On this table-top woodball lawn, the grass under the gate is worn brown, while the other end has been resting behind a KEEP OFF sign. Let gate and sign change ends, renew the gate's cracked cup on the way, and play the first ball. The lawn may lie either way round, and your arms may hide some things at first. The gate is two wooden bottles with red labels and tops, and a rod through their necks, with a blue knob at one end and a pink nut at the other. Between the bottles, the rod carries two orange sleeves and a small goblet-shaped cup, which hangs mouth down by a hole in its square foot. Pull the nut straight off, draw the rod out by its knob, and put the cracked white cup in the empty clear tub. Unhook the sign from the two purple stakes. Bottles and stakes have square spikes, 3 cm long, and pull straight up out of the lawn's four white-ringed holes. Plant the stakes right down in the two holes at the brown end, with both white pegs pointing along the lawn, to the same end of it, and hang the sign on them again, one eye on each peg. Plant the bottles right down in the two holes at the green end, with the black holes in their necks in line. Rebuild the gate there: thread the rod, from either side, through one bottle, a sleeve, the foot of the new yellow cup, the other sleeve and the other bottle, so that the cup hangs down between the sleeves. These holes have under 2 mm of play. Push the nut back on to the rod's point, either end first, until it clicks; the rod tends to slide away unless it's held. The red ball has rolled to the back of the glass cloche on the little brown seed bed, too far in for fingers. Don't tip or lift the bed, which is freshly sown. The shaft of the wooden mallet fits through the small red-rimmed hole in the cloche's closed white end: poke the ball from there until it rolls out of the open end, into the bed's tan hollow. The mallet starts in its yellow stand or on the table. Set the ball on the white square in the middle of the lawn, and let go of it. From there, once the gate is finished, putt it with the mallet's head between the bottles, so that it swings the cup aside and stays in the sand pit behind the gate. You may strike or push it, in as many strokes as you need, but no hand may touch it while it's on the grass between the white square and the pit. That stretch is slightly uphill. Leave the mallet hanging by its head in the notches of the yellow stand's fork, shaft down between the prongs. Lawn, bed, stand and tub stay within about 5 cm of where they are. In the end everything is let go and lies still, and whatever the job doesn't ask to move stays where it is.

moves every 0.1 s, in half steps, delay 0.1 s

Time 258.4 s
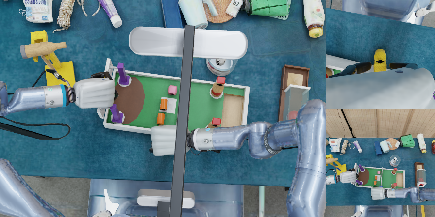C574 R507796302500600500401500488037e586697291 L462779342505591542599500488009e408694288

R500474500 L524504499
R500448500 L506512500
R507446526492508500507 L500510500500500502530
R516460551486516501507 L500504498500500502530
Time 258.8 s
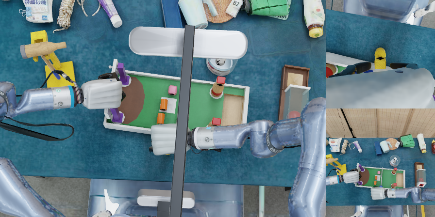C574 R507790302500600498401499489039e587692291 L466780342505590542599500488010e408693289

R525482567488518499505 L500500500500500502518
R521492559488516499500 L498500500500500500505
R518500549490512498500
R509500530496506498500
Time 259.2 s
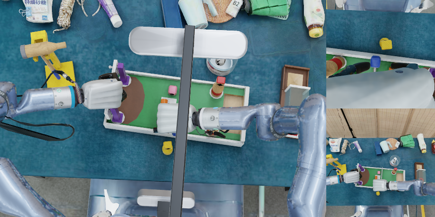C574 R511786313499599487400499502041e584687292 L466780342504590543599501488026e409693289

R507500522496506498500
R505500520492506500500
R507500524494506500500
R507500518496504500500
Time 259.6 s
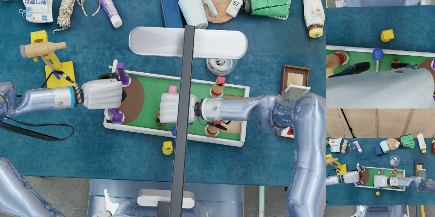C574 R513786318498598482400499507041e582687293 L466780342505590543599501488026e408693289

R505500514496504500500
R505500514496504498500
R505500514496504498500
R505498514496504500500
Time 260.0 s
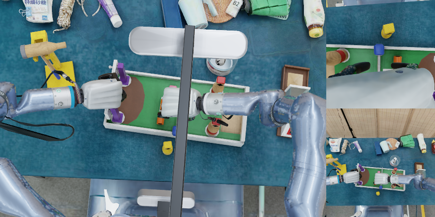C574 R514786322498598479401500511041e581687293 L466780342505590542599501488026e408693289

R502500508
hold
hold
hold
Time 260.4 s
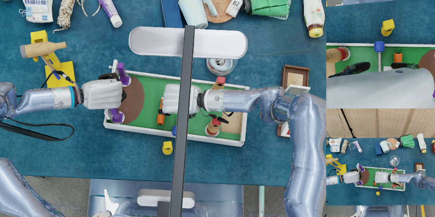C574 R514786323497597478401500513041e580688293 L466781342505590542599501488026e408692288

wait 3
R499518478 L500480490
R498536456 L497460482
R498550450 L495454484
R496550460 L495460488
R497540476 L498476496
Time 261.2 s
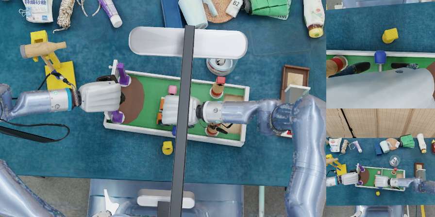C574 R514793317498598479401500512042e582692293 L465774338505591542599500488026e407687286

R497530484 L498488504
R498516496 L500496504
R500506502 L500498504
L500498504
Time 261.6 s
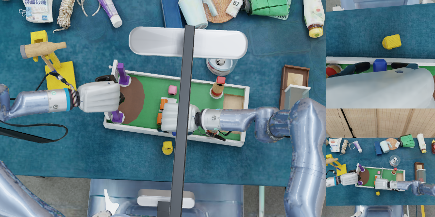C574 R514799314498597478401500512042e583697293 L465772337505591542599500488026e406684286

L500498504
L500498504
L500498504
L500498504
hold
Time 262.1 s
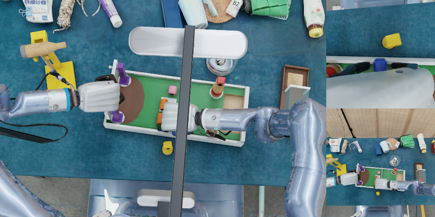C574 R514799314498597478401500512042e583697293 L465772338505591542599501488026e406684286

hold
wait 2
R500500500500500500460
R500500500500500500460
R500500500500500500481
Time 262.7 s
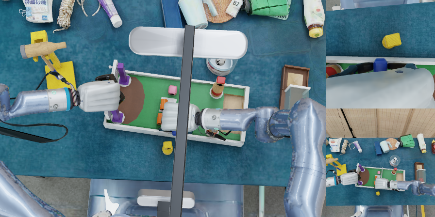C574 R514799314497597478401500512025e583697293 L465772338505591542599501488026e407684286

R500500500500500500482
R500500500500500500482
hold
R500478500
R500454500
R502444492
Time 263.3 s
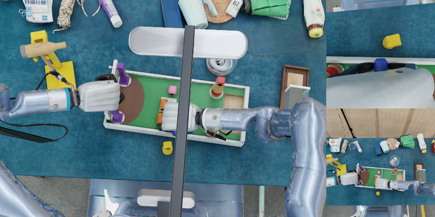C574 R514796314497597477401500513025e584695293 L465772338505591542599501488026e407684286

R503448482500496502490
R512462451500490504490
R519470429500486508490
R512482425499488512490
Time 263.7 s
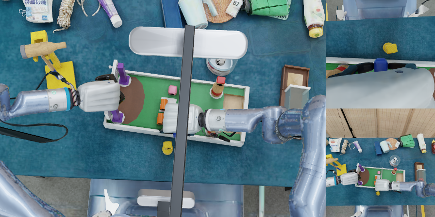C574 R515787308496597478400497508025e587687291 L465772338505591542599501488026e407684286

R499486442501490514490
R503486438503498514490
R515486429505504512490
R538484408502510508490
